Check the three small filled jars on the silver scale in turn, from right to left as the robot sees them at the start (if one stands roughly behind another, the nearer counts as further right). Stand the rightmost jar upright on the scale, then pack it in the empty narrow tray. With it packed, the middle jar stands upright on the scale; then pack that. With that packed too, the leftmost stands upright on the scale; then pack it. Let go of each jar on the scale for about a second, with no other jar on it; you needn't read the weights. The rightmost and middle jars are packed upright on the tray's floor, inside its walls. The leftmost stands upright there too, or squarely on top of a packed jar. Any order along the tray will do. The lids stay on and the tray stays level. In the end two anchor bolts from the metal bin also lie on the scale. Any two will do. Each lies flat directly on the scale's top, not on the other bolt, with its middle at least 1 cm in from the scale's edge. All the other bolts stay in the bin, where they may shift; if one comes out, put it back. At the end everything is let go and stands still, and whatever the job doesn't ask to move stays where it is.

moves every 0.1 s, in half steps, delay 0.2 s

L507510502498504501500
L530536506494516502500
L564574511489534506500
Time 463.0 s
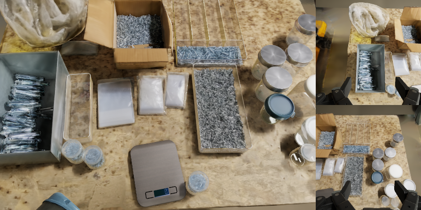C563 R584584330496587549600501506088 L404588320499588548600497508088

L599612509482552509500
L626640502479566512500
L646656486475576513500
L654662466476580515500
L651660446478580516500
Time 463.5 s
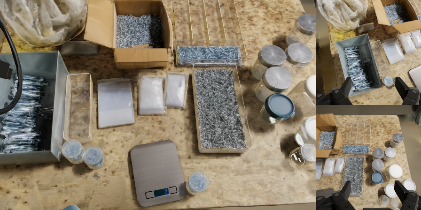C563 R584584330496587549600501506088 L423609321508593536597501474088

L635648433481574517500
L612628428485566516500
L585598434488552513500
L552562454493534509500
L522526479497516503500
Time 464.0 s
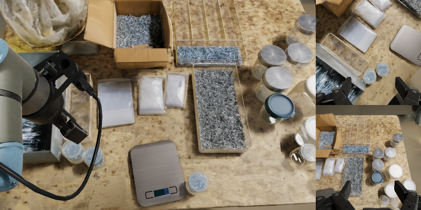C563 R584584330496587549600501506088 L453641308511598515567504426088

L505506496
hold
hold
hold
L509502501498502501500
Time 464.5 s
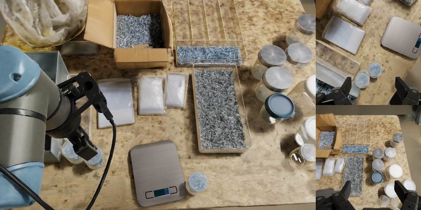C563 R584584330496587549600501506088 L458647304510599512558504419088

L531504504496506501500
L564508507494514502500
L599514509495522504500
L633524503493528505500
L659536492494532506500
L680546474492534507500
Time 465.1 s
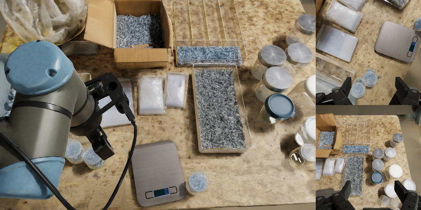C563 R584584330496587549600501506088 L470649305509599507550502413088

L687556452494536508500
L686562433495534510500
L671564420497532510500
L646560416499528509500
L611550424500522506500
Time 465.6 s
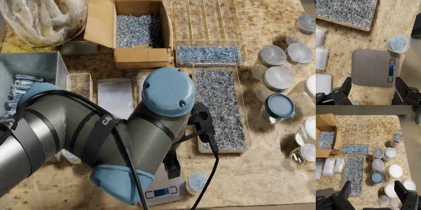C563 R584584330496587549600501506088 L510660296504600500526499403088

L571534449499514504500
L532514478501506502500
L509504497
hold
hold
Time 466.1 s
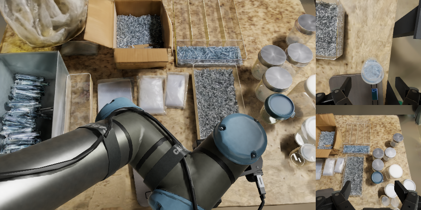C563 R584584330496587549600501506088 L529669283500600500513500401088

hold
L499512498500500500492
L499524496500500500492
L499526496500500500493
L499524498
L500524500
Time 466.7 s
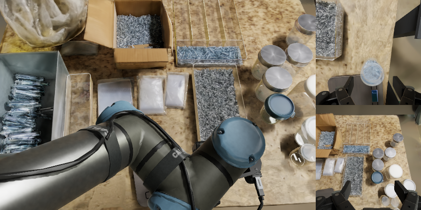C563 R584584330496587549600501506088 L529671283500600500513500401080

L500524500
L500520500
L500512500
L500510500
L500506500498500501460
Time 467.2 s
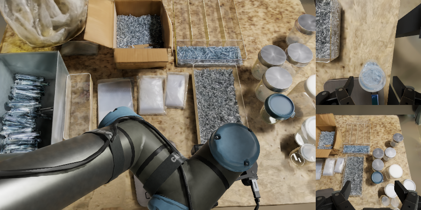C563 R584584330496587549600501506088 L529676283500600500513500401080

L500504500498500501460
L500502500500500500460
L503500501500500500460
L501500502500500500460
L500500500500500500460
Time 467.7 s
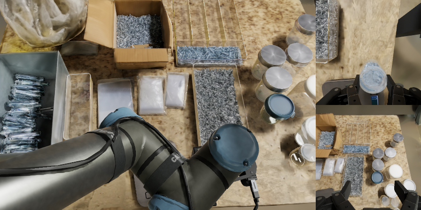C563 R584584330496587549600501506088 L529677283500600500513500401055

L500494500500500500460
L500488500
L498474501
L501464502
L491454505
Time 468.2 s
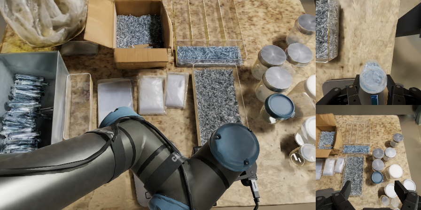C563 R584584330496587549600501506088 L528676283499600499513499401055

L482450509
L475456513
L475466513
L484482508
L492492503
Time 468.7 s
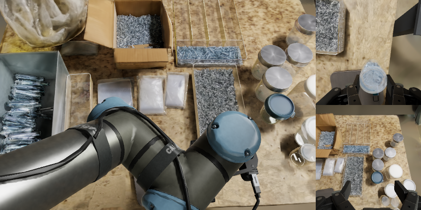C563 R584584330496587549600501506088 L525667284500600499513499401055

hold
hold
L475502513
L418510538
L365518555
L372518546
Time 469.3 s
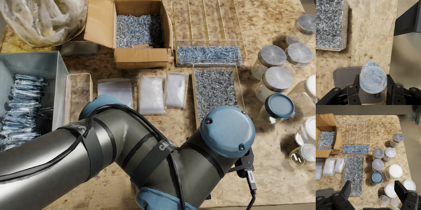C563 R584584330496587549600501506088 L521666286500600499513499401055

L430510523
L481502507
hold
hold
hold
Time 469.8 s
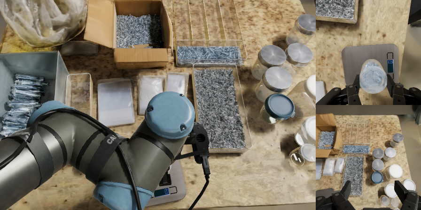C563 R584584330496587549600501506088 L503669292500600500513500401055

L501506502
L501516502
L500520500
L499520498
L499512498
L499510498
L499506498500500500521
L499506498500500500521
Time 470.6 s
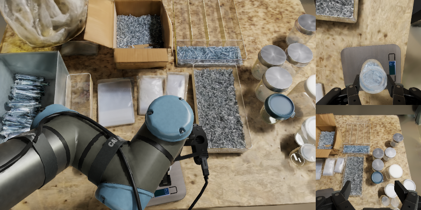C563 R584584330496587549600501506088 L503672293500600500513500401055

L499504498500500500521
L499502498500500500515
hold
hold
hold
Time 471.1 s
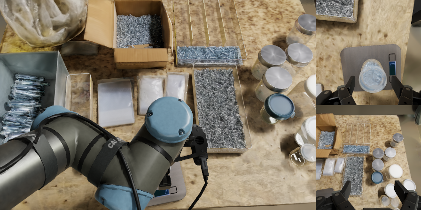C563 R584584330496587549600501506088 L503672293500600500513500401076

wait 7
L500502500500500500460
L500502500500500500460
L500502500500500500460
L500500500498500501460
L500500500498500501460
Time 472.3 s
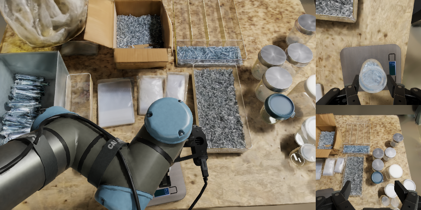C563 R584584330496587549600501506088 L503672292500600500513500401056

L500500500498500501460
L500492500500500500460
L500484500
L494468506
L490456514
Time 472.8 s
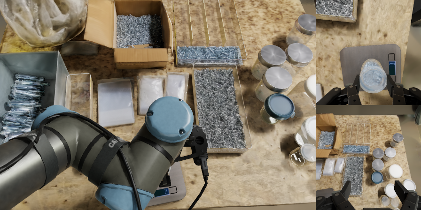C563 R584584330496587549600501506088 L503672292500600499513500401055

L483454523
L480460526
L484476521
L493486509
L501496502
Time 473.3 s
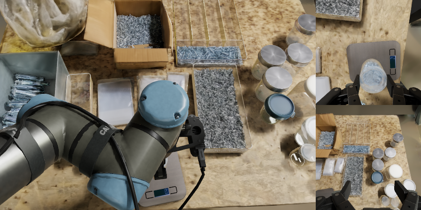C563 R584584330496587549600501506088 L500664295500600499513499401055

L501496502
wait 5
L493498517
L472494565
L436490631
L393488689
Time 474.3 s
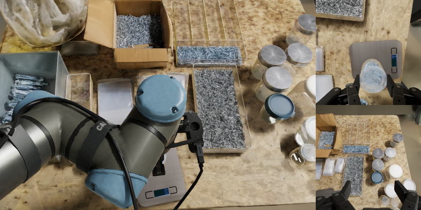C563 R584584330496587549600501506088 L499663298500600500513500401055

L347488718
L306492722
L277496703
L275502666
L303504619
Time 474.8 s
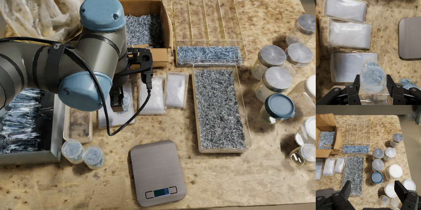C563 R584584330496587549600501506088 L469660341500600500513500401055

L366504571
L439504530
L486504507
hold
hold
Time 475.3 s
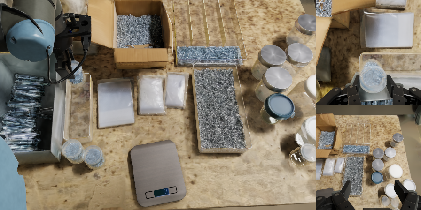C563 R584584330496587549600501506088 L437660361500600500513500401055

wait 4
L499512498
L497524499
L497522499
L497522499
L500524500
L500534500
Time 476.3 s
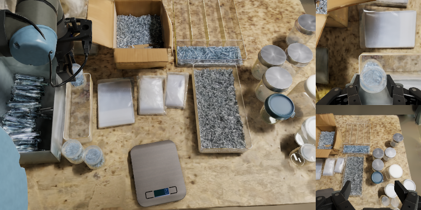C563 R584584330496587549600501506088 L436664361500600500513500401055

L500534500
L499532498
L500530500
L500528500
L500524500
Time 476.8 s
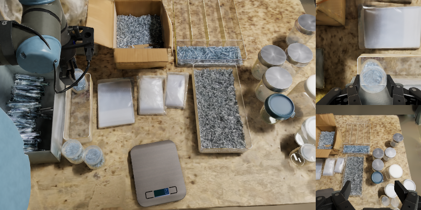C563 R584584330496587549600501506088 L436671361500600500513500401055

L499518498
L500512500
L500508500
L500504500500500500514
L500502500500500500509
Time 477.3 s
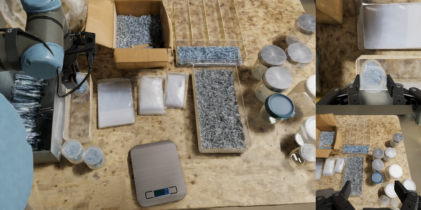C563 R584584330496587549600501506088 L436675361500600500513500401055

L500502500500500500509
hold
L500488500
L500476500
L501454496500500500517
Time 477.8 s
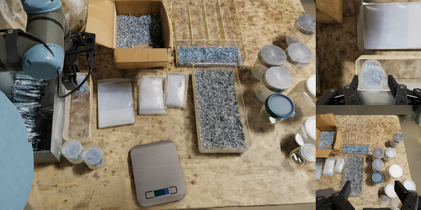C563 R584584330496587549600501506088 L436675361500600500513500401063

L502442493500500500517
L507438478502500499516
L512444468
L510466473
L506484487
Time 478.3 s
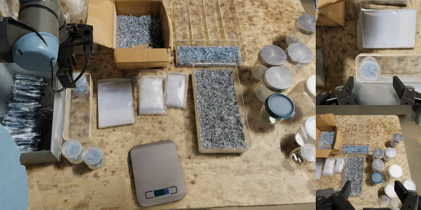C563 R584584330496587549600501506088 L437666359500600500513500401080

hold
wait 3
L507498485
L525496444
L548494390
L566498340
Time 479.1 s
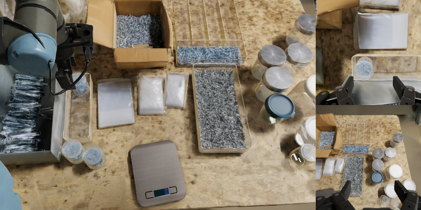C563 R584584330496587549600501506088 L439662355500600500513500401080

L570508309
L567522300
L554532313
L538536346
L522528401
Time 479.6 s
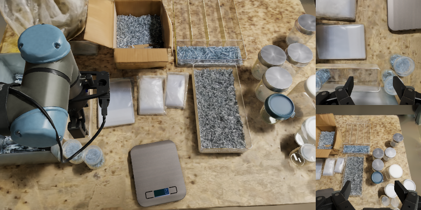C563 R584584330496587549600501506088 L453664317500600500513500401080

L508514457
L503504490
hold
hold
hold
